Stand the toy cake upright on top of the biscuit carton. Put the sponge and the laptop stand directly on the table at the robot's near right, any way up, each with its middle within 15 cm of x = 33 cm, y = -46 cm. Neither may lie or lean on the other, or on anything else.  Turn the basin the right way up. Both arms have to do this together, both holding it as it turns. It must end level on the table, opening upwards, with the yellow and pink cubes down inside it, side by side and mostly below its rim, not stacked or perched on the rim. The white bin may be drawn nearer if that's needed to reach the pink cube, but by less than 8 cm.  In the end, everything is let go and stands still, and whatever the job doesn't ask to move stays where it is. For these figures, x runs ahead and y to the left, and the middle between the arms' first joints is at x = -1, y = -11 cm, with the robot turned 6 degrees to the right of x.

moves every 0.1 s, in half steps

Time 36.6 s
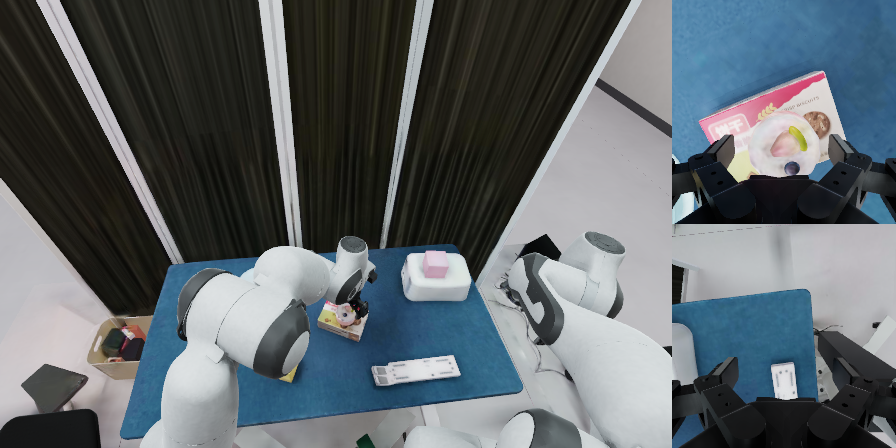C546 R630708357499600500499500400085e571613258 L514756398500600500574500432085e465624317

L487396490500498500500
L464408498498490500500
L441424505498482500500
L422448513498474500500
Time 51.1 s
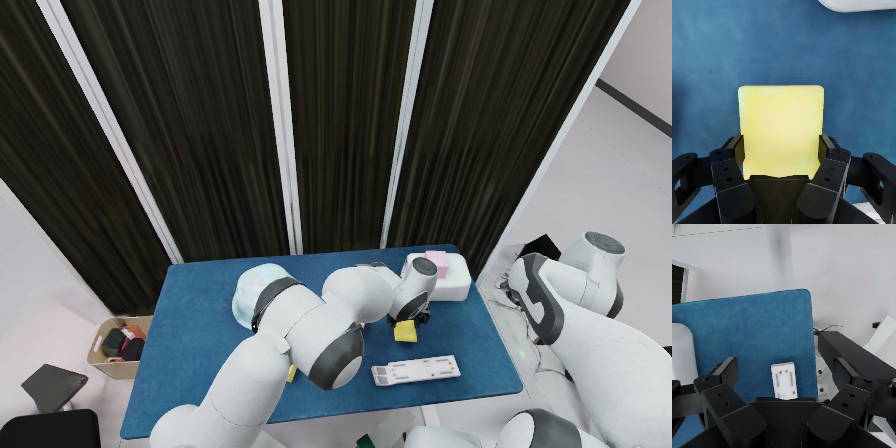C546 R630708357499600500499500400085e571613258 L562770389500600500600500498062e489643323

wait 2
L500512500
L500522500
L502532500
L504538502
L507542507
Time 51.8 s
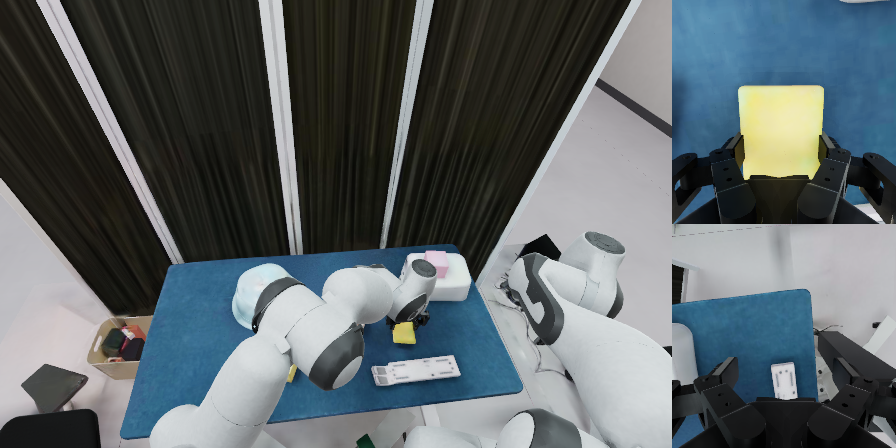C546 R630708357499600500499500400085e571613258 L561772388499600499600501497062e489643323

L509544509
L511536509
L511528511
L513520512
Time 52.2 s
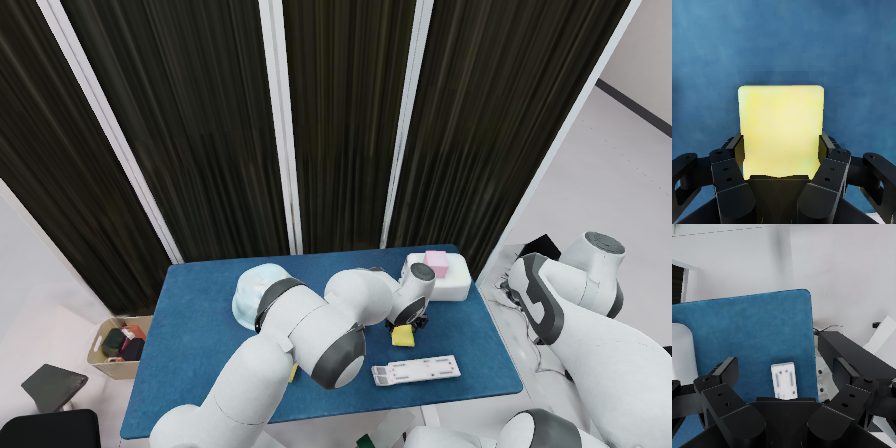C546 R630708357499600500499500400085e571613258 L561775388499600499600501497062e490644324

L513514514
L513514514
L513514514
L511514511502500498522
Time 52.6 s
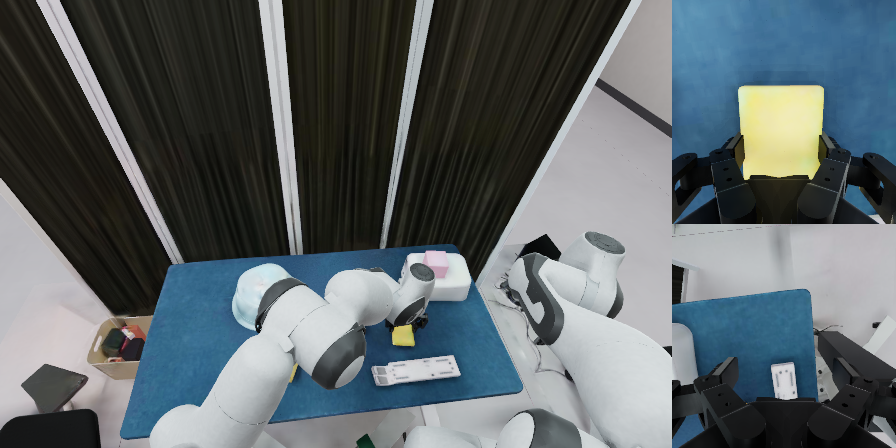C546 R630708357499600500499500400085e571613258 L561775388499600499600500497064e490645324

L509512509502500498522
L509508509500500500520
L505502507500500500511
L504498504
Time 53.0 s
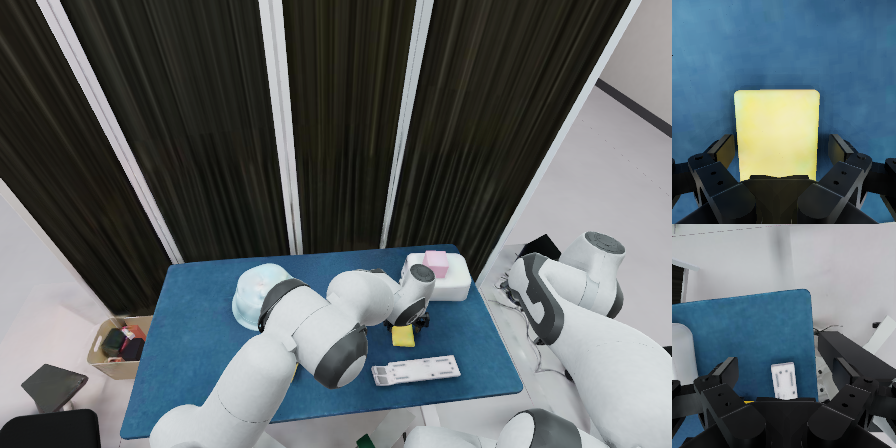C546 R630708357499600500499500400085e571613258 L562777389500600500600500498085e491646325

hold
L498496498
L496498498
L494498495
L494498495
L494498495
L494498495
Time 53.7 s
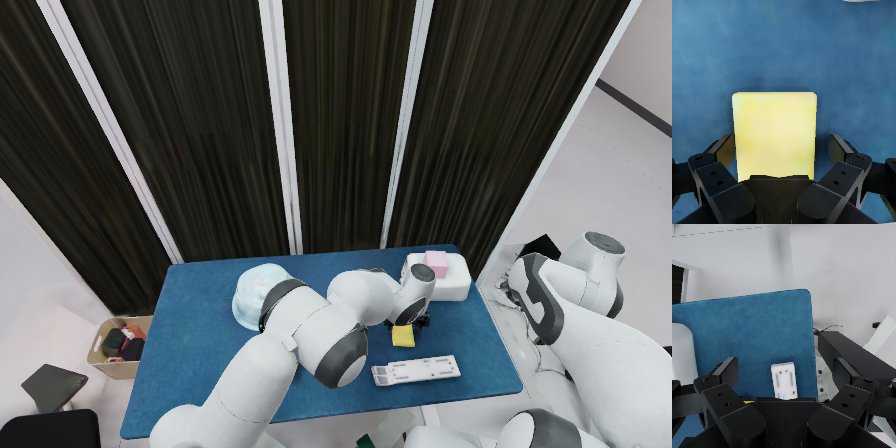C546 R630708357499600500499500400085e571613258 L563777390500600500600500498085e491647325

R481504512500498502500 L494478497
R461510522499496506500 L494456497
R438518535497494510500 L488430499500502498500
R421522543496494514500 L480410500502504496500
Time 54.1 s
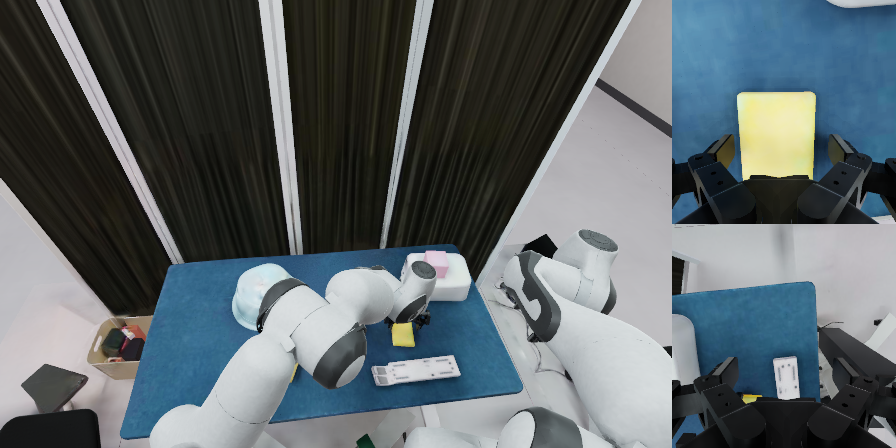C546 R627708359497600500501500400085e571613259 L563774390500600500600500497085e491645324

R412526546494494513500 L468398498503506494500
R410526546494494513500 L453396493503506492500
R412526546494494513500 L441400489501508492500
R414524547496496516500 L433404486501508490500
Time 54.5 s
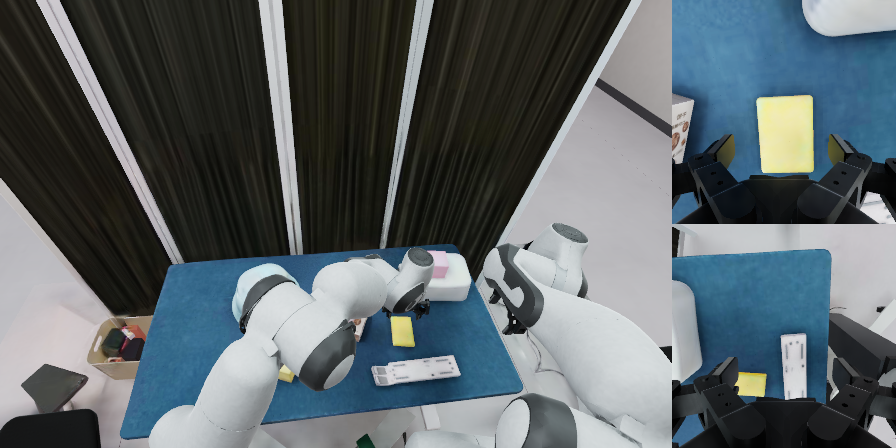C546 R612713367489599498506498400085e573612264 L559759393503600503600497493085e484636320

R418522547496496516500 L423414485501510488500
R418522549496496514500 L417422482502512486500
R420522549496494514500 L409436484504514484500
R418522551496494514500 L405446485506514483500
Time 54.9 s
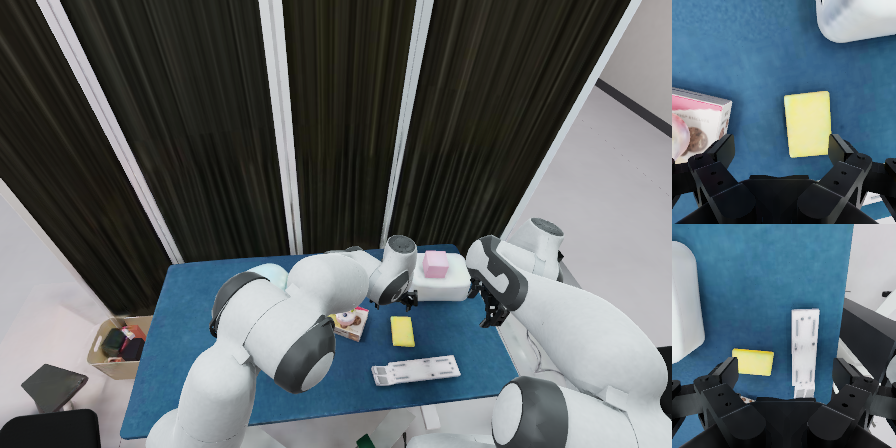C546 R601716372483598496509497400085e574611269 L550749394507600503599493487085e476628316

R418524551496494514500 L401462487508516483500
R419524553498494514500 L399472486510516481500
R419526553498494514500 L397482486512516481500
R421526553498494514500 L397488486512516481500
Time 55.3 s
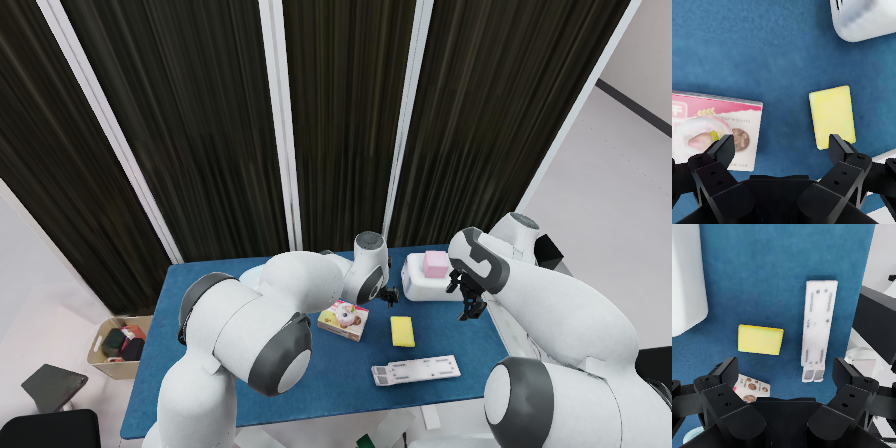C546 R587719380475597493512496401085e573611278 L534745396516599505596486478085e466622312

R421526555500492514500 L397490486512514483500
R423528556500492514500 L399492488514514483500
R423528558502490514500 L398490490516514484500
R423530558502490514500 L398490490516516484500
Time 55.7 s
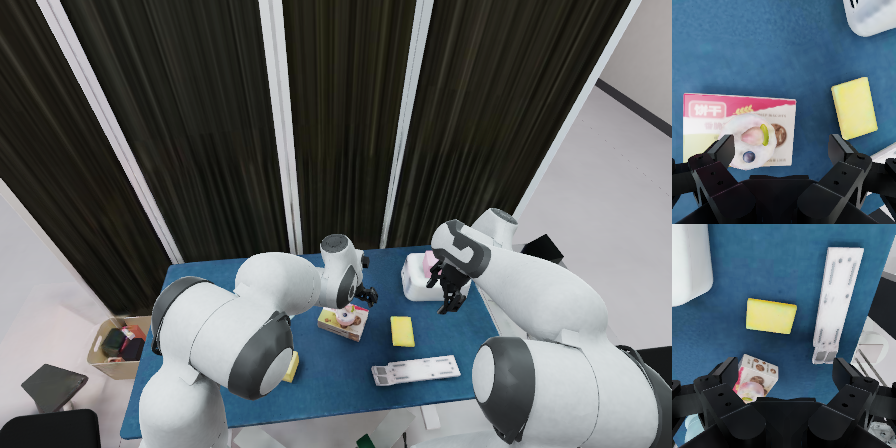C546 R574722386468594490515495401085e572611286 L519745396524597508593479470085e459618309

R423530560502490514500 L398490492516516486500
R423530560502492514500 L398490494517514488500
R425530560502492514500 L398492494517514488500
R425530560504492515500 L398492494517514488500
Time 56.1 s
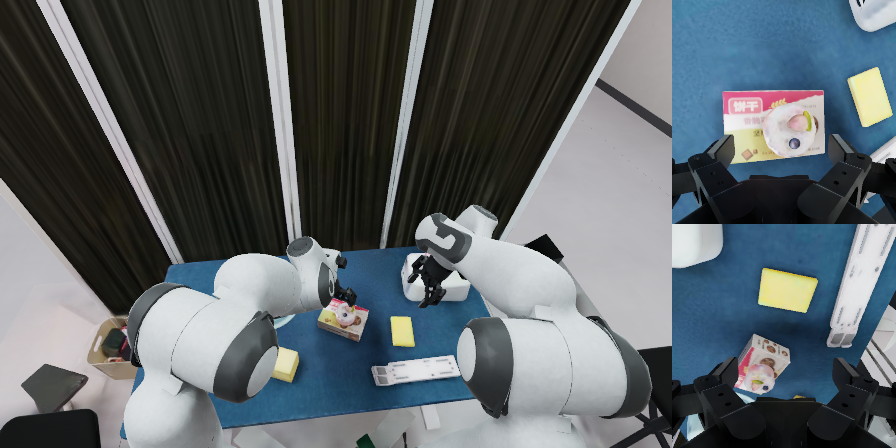C546 R563725392462592489518495402085e570612294 L507745397532594510589474462085e454616306

R425530560504490517500 L398492494517514488500
R423532560504490517500 L398492496517514490500
R423532560504492517500 L398492496517512490500
R423532560502492514500 L398494494517512490500
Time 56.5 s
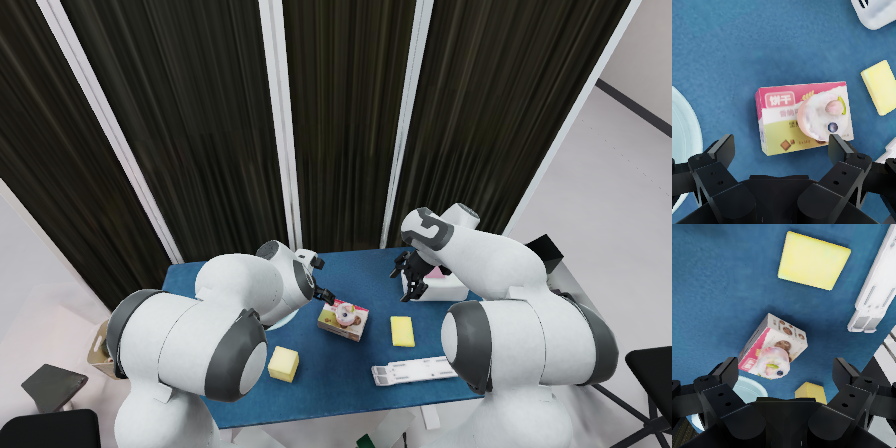C546 R549729400454588487522497403085e567615304 L490745400539591515584472453085e450615304

R423530560502492514500 L398494492515514490500
R421530559502492516500 L398494490513514489500
R421528557502492516500 L398492492513514489500
R421528557502490518500 L400492493514514487500
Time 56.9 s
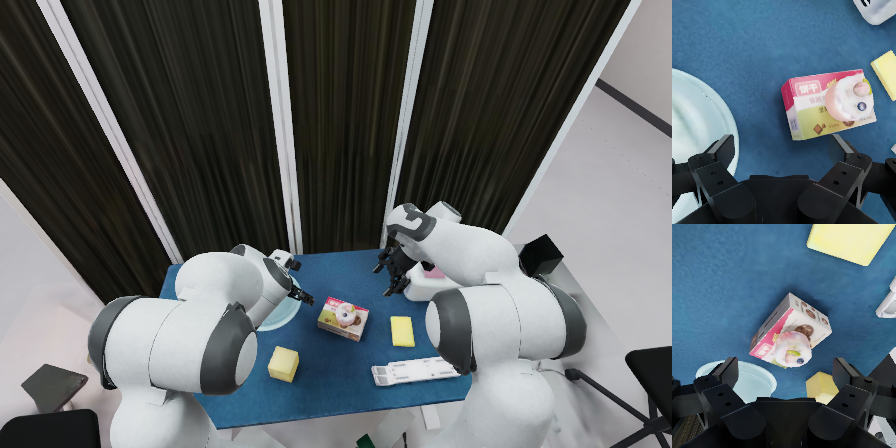C546 R537733407449585486525499403085e563618313 L475745401545587518578471445085e446614303

R421528555502490518500 L402492493516514488500
R421528555502490518500 L404492493516514488500
R421528555502492518500 L406492493516512488500
R419528557502492518500 L406492495516512488500
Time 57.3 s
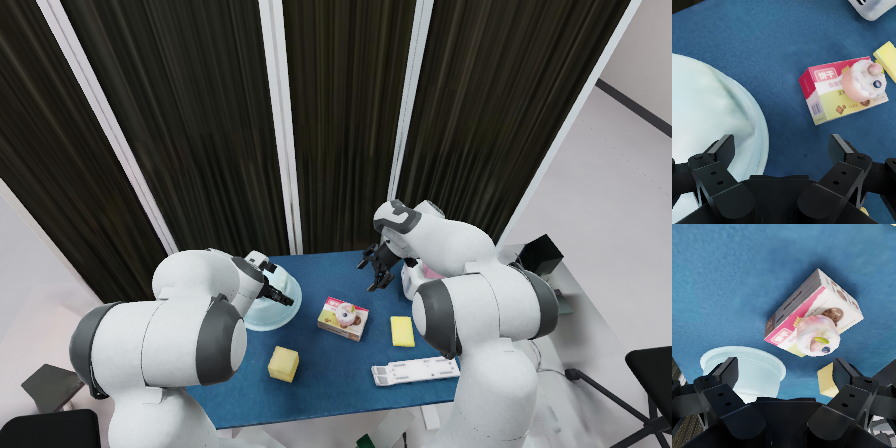C546 R525736414443581484528501404085e560623322 L460745401552583521572471437085e442614304

R419526557504492519500 L407494499516512488500
R419526557504492519500 L407494505516512488500
R419526557504492519500 L408496510516512488500
R419526557502492518500 L406502511516512488500
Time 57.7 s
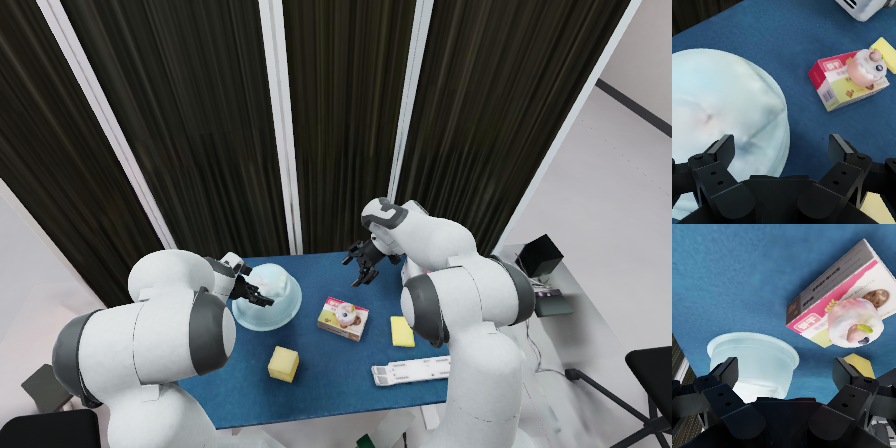C546 R514739420438577483530504405085e558628329 L448743401557579523567472431085e438614304

R419526557502492520500 L406508513516512488500
R419528559504492521500 L406512513516512488500
R421528559504492521500 L406512515515512490500
R420528561504494521500 L404512515515510490500
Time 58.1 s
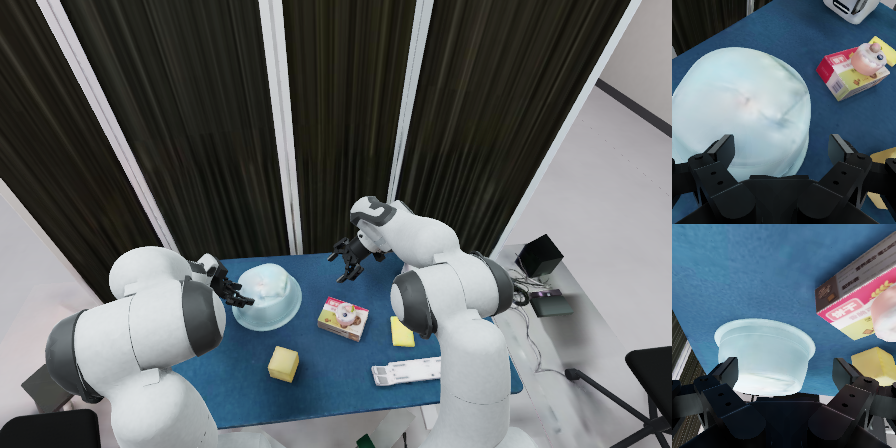C546 R500743427432571481533507406085e555637337 L432742403564572527560475424085e433617309

R421528559504494521500 L404512515515512490500
R419528559504494521500 L404514515515512490500
R419534553505492523500 L406524515519514488500
R418540547505492525500 L409536518522516486500
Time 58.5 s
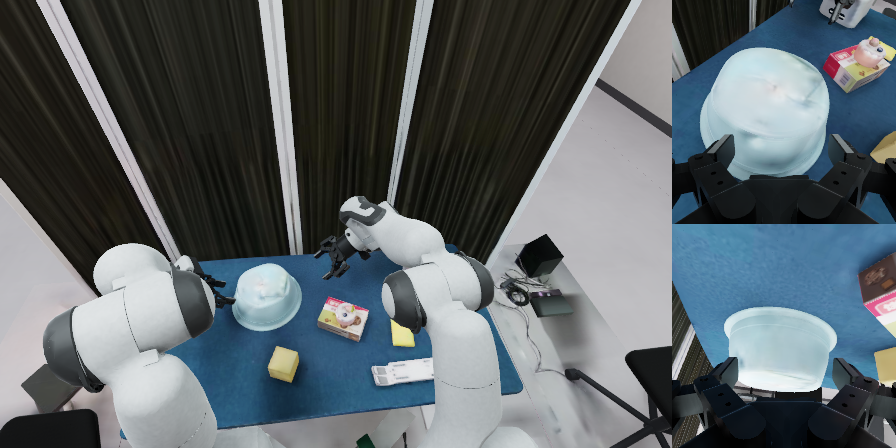C546 R489747433428567480535509407085e552645344 L419742404568567530555479419085e428620314

R422550533505492527500 L433562521528520483500
R429556524505494529500 L457582525533520480500
R452542519503496523500 L479576522524514483500
R464540512505496523500 L499576522522512484500
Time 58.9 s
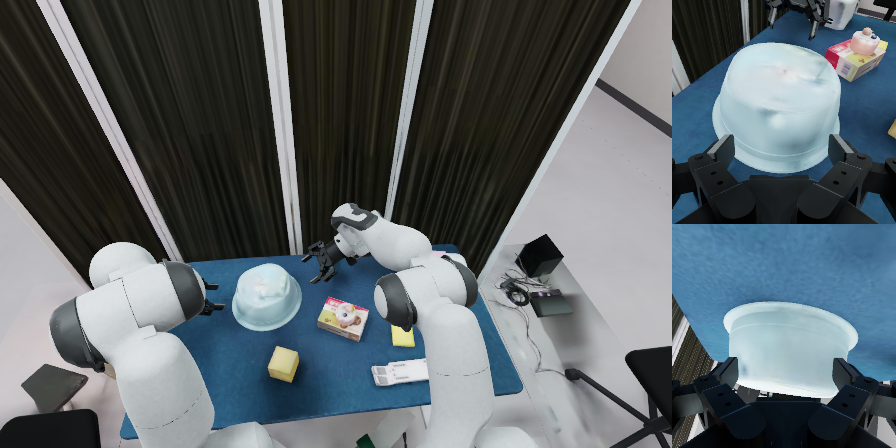C546 R477756434422559477537514408085e550656350 L410751405577556532545488412085e419629325

R473532507506498521500 L513566524519510488500
R475528505506498521500 L518554522519508488500
R479522504506498519500 L514544518515506490500
R483520504506500517500 L511536513513504489500
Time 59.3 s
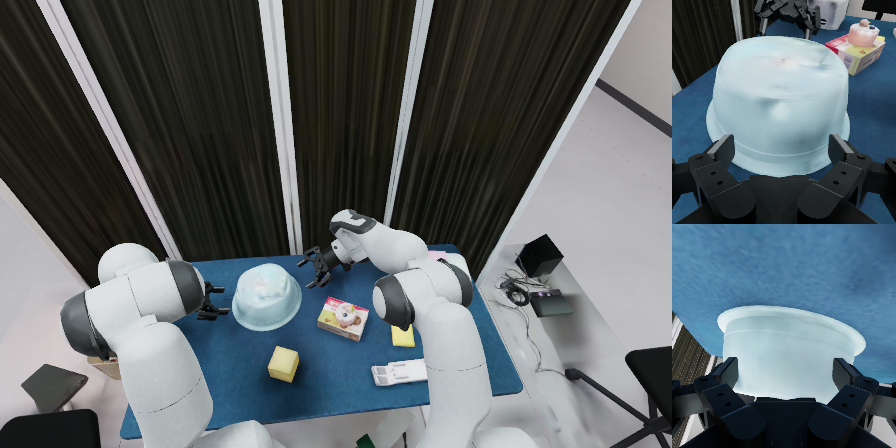C546 R472761433419553476538517409085e550661352 L413759407581550532540494409085e415635331

R487516505504500515500 L507530513513502491500
R491512505505500513500 L505526511511500493500
R491510505505502513500 L505522511509500493500
R491510505505502513500 L505522509509500493500
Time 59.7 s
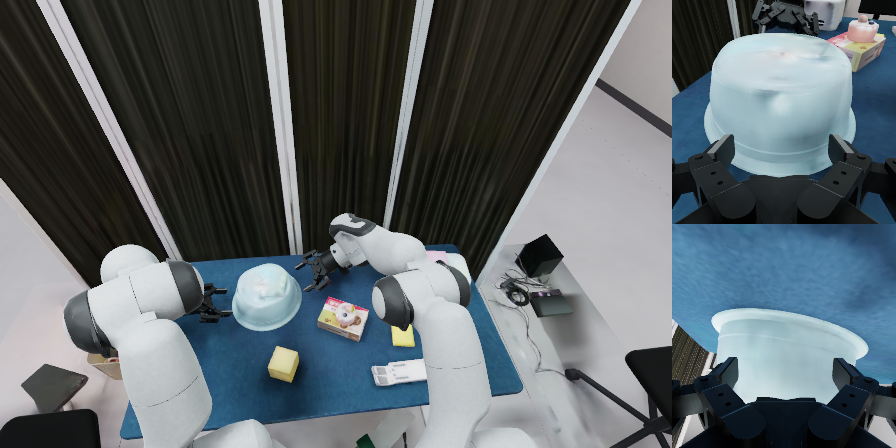C546 R470764432417551475538518409085e550663353 L414763408582547533539497408085e413639333

R493510505505502513500 L505520509509500493500
R493510505505502511500 L505522509509500493500
R497506510505502509500 L503516506505500493500
R499502512505502509500 L501512506503498494500
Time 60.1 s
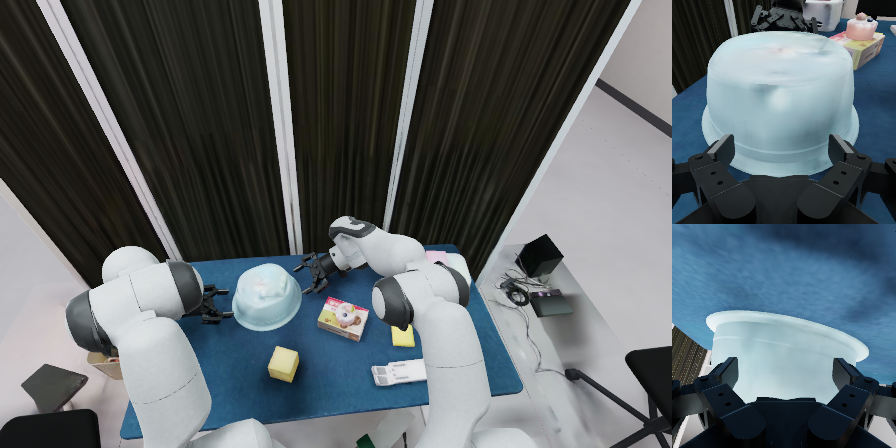C546 R469765430416549475538519410085e550664353 L415765409583544533537500407085e412641335

R500498514505502507500 L501506506
R502496514505504507500 L499504506
R503496512503504506500 L501502506
R503498512503504506500 L500502504
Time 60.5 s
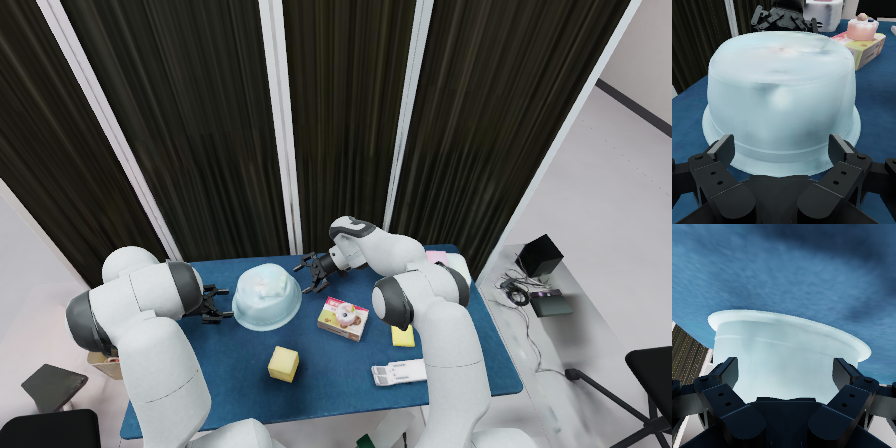C546 R469765431416548475538520410085e550665354 L415765409583544534538500407085e412642335

R503500510504502504500 L500504502
R503502508 L500504502
R499502506
R498502504
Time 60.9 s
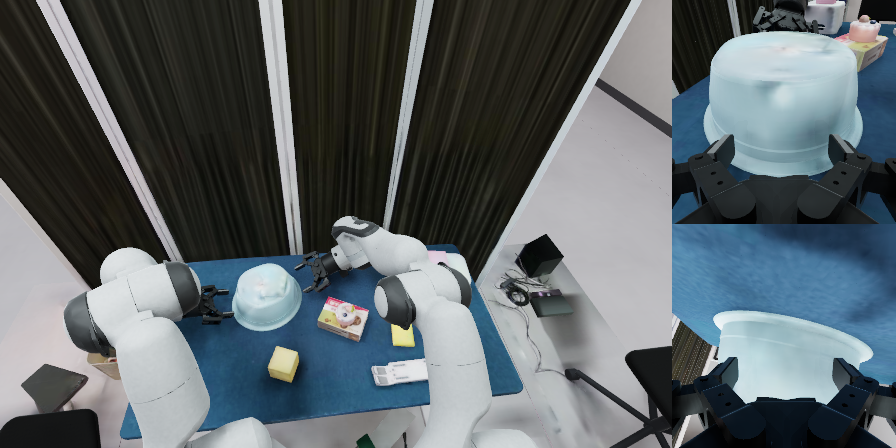C546 R470765432415547476537522410085e551665354 L415766409584542535539499408085e410642335

R496500502
hold
hold
hold
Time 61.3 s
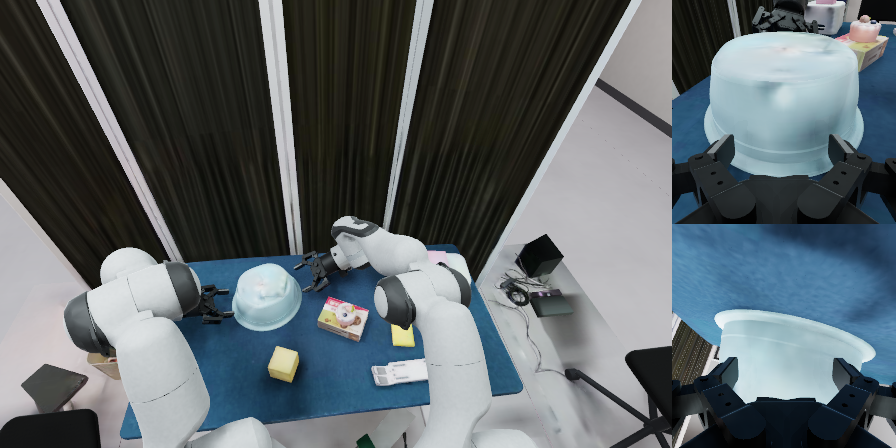C546 R469765432415546477537523410085e551666354 L415766410584542535539499408085e410642335

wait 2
R487512494 L514508504
R471520491 L529518509
R463522488 L535520512
R463520488 L535520510
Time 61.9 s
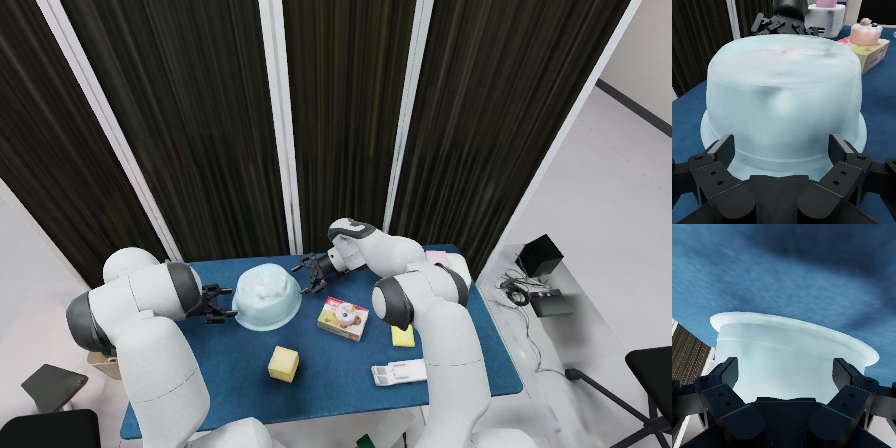C546 R466767431415547477537522410085e550666354 L418766411585541535538499408085e411643336

R469512490 L529518509
R477504493 L521514508
R481498494 L517512508499500506500
R475496491 L523510507499500506500
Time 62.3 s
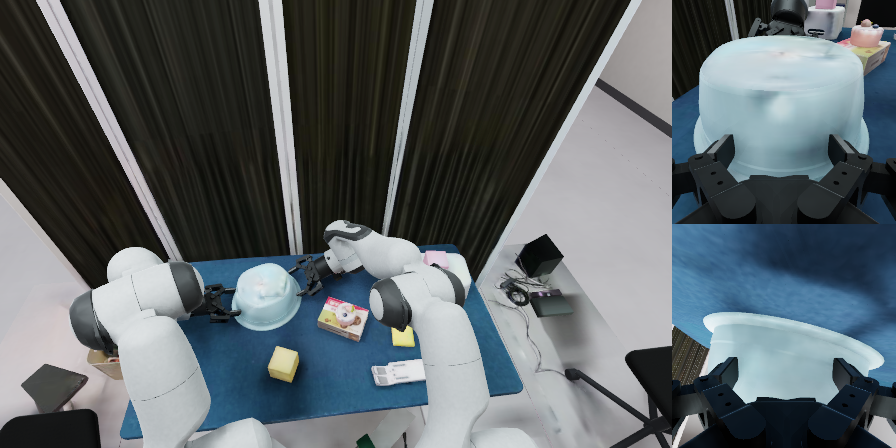C546 R464768430415548477537523410085e549667354 L420767412585540535538499408085e411643337

R469496486 L529510509499500506500
R464494482 L537510510499500506500
R459492475 L545508511497500506500
R453490470 L553506510497502506500
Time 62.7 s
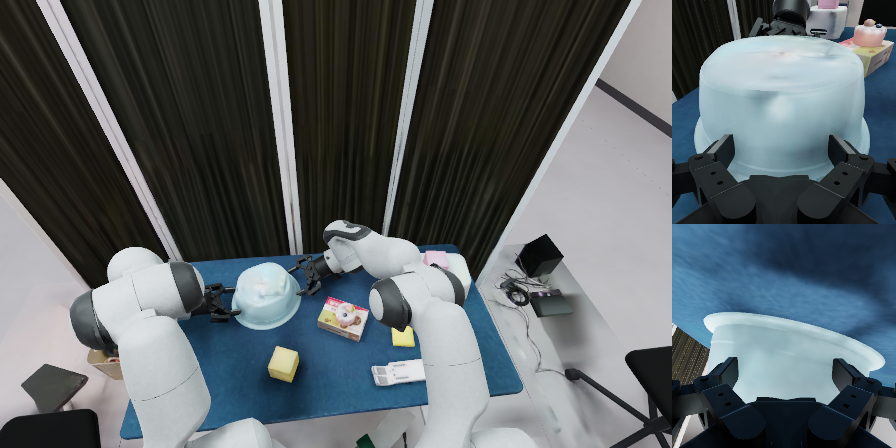C546 R464768431415548478536523410085e548667354 L420767412584540536539500408085e411643337

R448488464 L559506511497502506500
R444486459 L565504510497502506500
R441486455 L570504508497502506500
R437484451496496504500 L576502507498504504500
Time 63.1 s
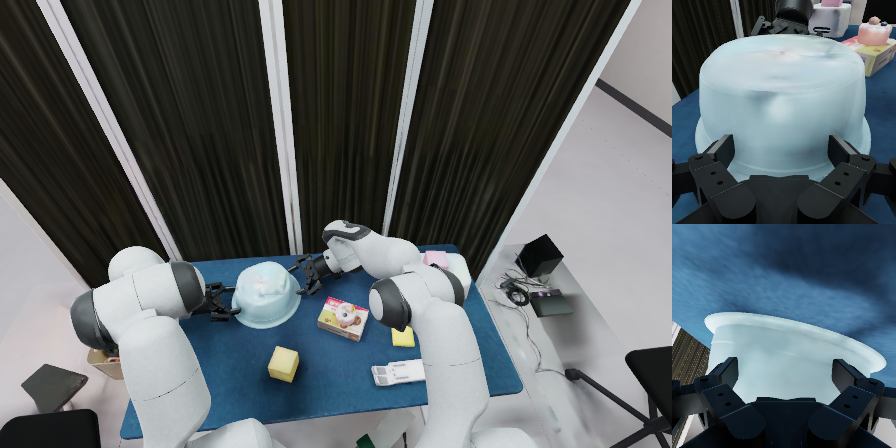C546 R463768432415549480535524410085e548667354 L420767413584541537540500408085e412643337

R432482444496496504500 L582502507498504504500
R430482440496496504500 L586500506498506502500
R430482440494494503500 L586500506498506502500
R431480438493492505500 L584500504496506502500
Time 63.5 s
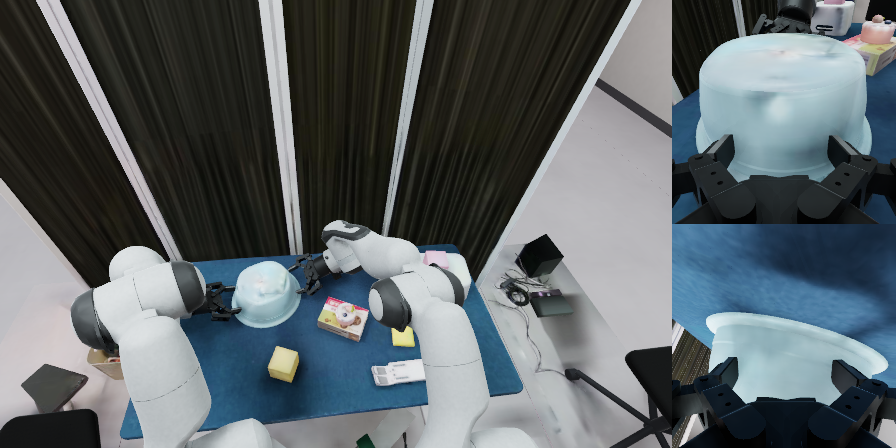C546 R463769433415550482534525409085e548666354 L420767414583542538541501409085e412643336

R431480438493492505500 L584500504496508502500
R431480438493492505500 L584500504496508500500
R431480438493492505500 L584500504496508500500
R431480438493492505500 L584500504496508500500
R431480438493492505500 L584500504496508500500
R431480438493492505500 L584500504496508500500
R431468438493492505500 L584488504496508500500
R431456438493492505500 L584476504496508500500
R431438436487492505500 L584458504494508497500
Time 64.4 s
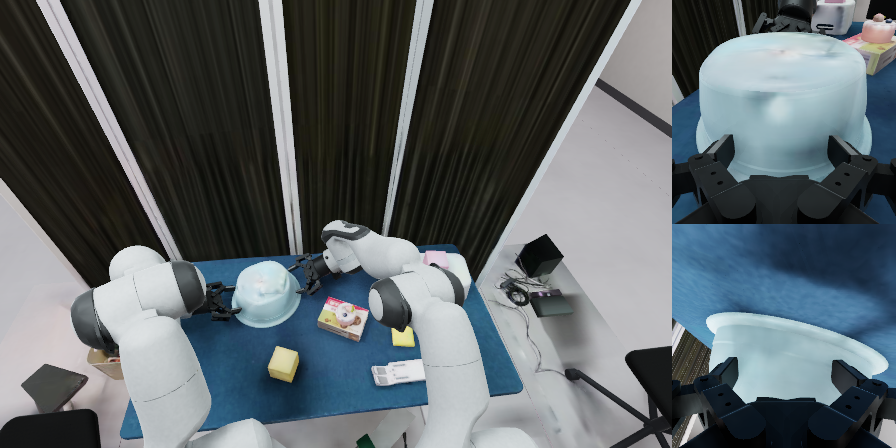C546 R463768433415550482534525409085e548666353 L420767414582542538542501409085e413642336

R431422436483492506500 L586442502491508493500
R432410430469490505500 L587428496480508486500
R434406422459490503500 L588420490472508479500
R438406410445488502500 L589416480463510470500
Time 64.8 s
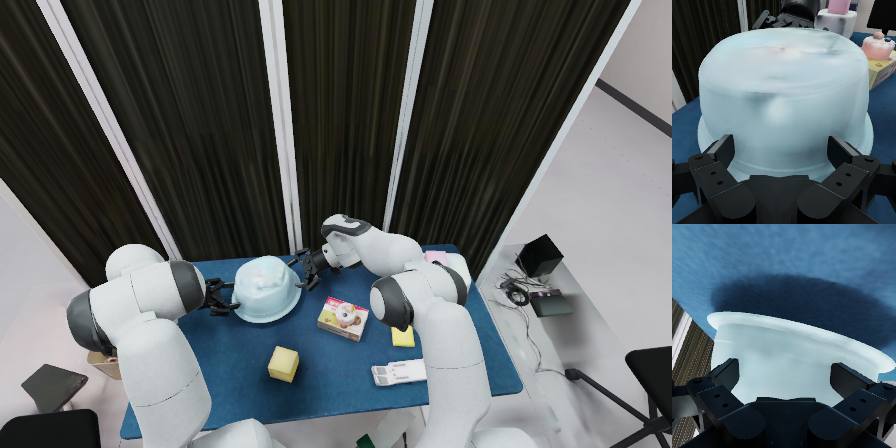C546 R462760433415548480532517407085e548663352 L421760414583541537543493410085e414639334

R440410405439486501500 L588416474458508463500
R442418407436486499500 L582420467454508459500
R445422419436490497500 L575426462452508458500
R446426429436494495500 L570430456452508458500
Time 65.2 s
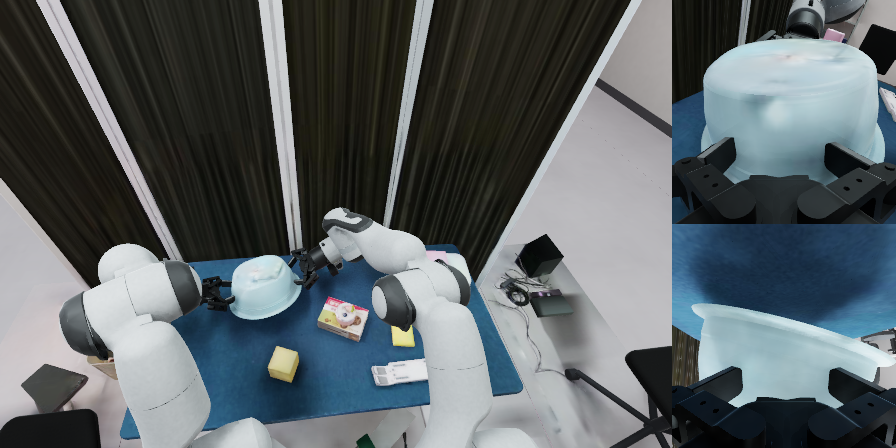C546 R460751426415542467534495406085e549661352 L422752412588534533543472414085e413637332

R447430432436494495500 L565432457452506458500
R445434433436496495500 L561434459452504458500
R443438433436496495500 L557434460452504458500
R439444433434498494500 L553438460452502460500
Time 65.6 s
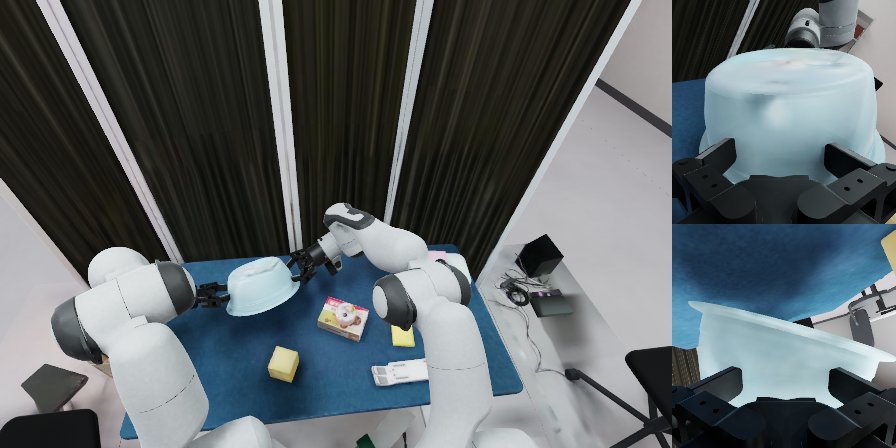C546 R459744421416534457533468411085e550661352 L422745407593523530538447424085e411637330

R437446432434498494500 L549442459452500462500
R435450434434500494500 L547446459452498462500
R433454434434500494500 L545450459452498462500
R433458434434502494500 L545454461452496462500
